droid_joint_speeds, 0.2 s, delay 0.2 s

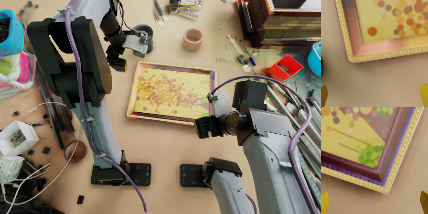R joints -11 52 31 -54 -6 -25, 169 -164 59, 27 6 -96, 25 -97 1, 93. L joints 5 127 112 -79 13 110, 417 148 81, -5 -23 -97, -97 25 -1, 93. Camera 34 13 570, 35 2 -94, 2 -100 -1

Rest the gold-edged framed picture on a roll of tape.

[0.01, -0.01, -0.06, 0.06, 0.00, -0.01, 0.00, -0.01, 0.07, -0.02, 0.06, 0.01, 0.08, 0.00]
